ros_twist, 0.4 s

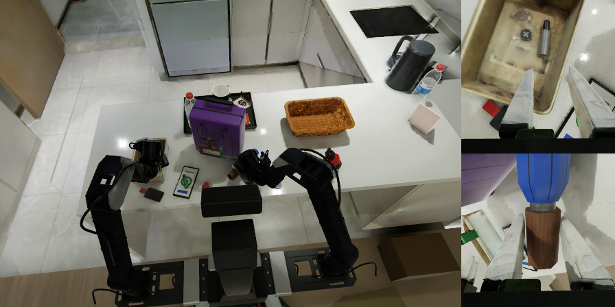R 386 -47 64, 58 34 -74, -58 -47 -67, 35. L 433 278 114, 66 11 -74, 29 -95 12, 36. Camera -155 9 1018, 55 -3 -83, -9 -100 -2

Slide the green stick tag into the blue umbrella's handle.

right_twist: {linear: {x: 0.000, y: 0.000, z: 0.000}, angular: {x: 0.00, y: 0.00, z: 0.00}}
right_gripper: {position: 0.000}
left_twist: {linear: {x: -0.170, y: -0.190, z: -0.097}, angular: {x: 0.27, y: -0.13, z: -0.19}}
left_gripper: {position: 0.036}
